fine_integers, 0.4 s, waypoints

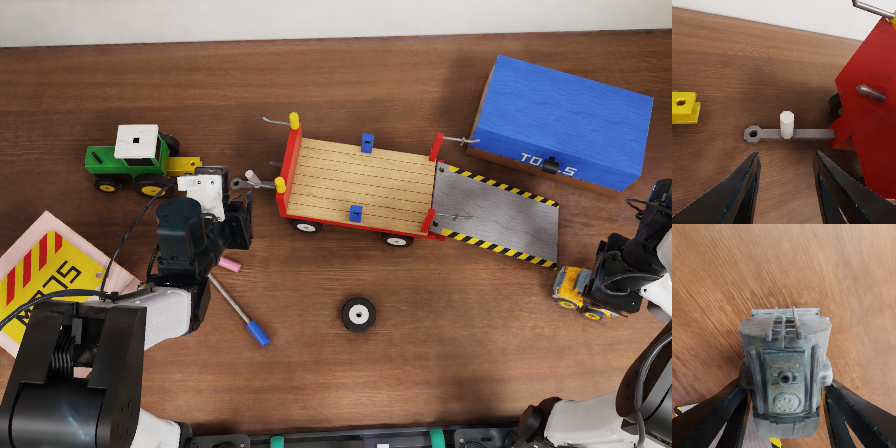R 227 -387 55, 0 1 -100, -88 47 1, 51. L 391 170 77, 82 -29 -49, -18 -95 25, 40. Camera 23 28 898, 36 -2 -93, -4 -100 0
22681,-38687,5544,-16096,26969,153,5125,39116,17000,7715,24726,-546,13759,3997

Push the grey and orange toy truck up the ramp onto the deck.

22866,-38737,7389,-17029,26417,161,4700,41261,16047,6276,24615,-631,13802,4047
